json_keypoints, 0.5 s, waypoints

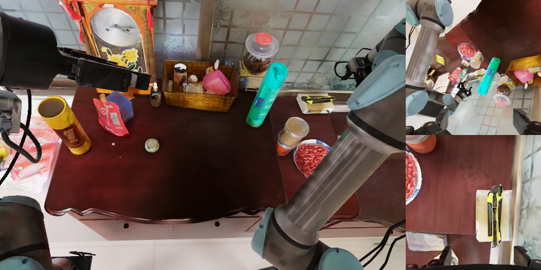R 654 -645 209, 11 1 -99, 99 9 11, 83. L 272 90 658, 36 -72 -59, 64 65 -40, 87. Camera -10 14 959, 51 -8 -86, -3 -100 8
{"right": {"points": [640.0, -647.1, 328.4, 602.7, -650.1, 203.3, 704.5, -640.5, 215.1]}, "left": {"points": [228.8, 177.0, 728.5, 306.7, 125.2, 636.1, 237.6, 55.4, 679.4]}}

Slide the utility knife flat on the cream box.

{"right": {"points": [624.1, -656.6, 357.1, 585.8, -659.9, 231.4, 691.8, -649.9, 244.6]}, "left": {"points": [228.7, 177.0, 728.4, 306.7, 125.3, 636.0, 237.5, 55.3, 679.4]}}
